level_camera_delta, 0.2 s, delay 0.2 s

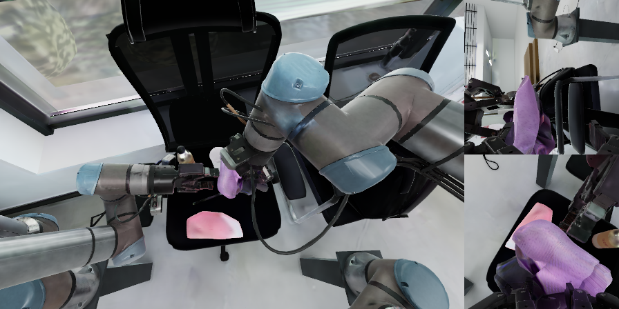R 32 466 196, -17 98 -1, -58 -9 81, 37. L -43 498 183, 96 26 10, -26 97 -3, 87. Camera 950, 0 88 47, 100 0 0

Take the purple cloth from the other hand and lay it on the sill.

R500500500500500500463 L512504498500500500501
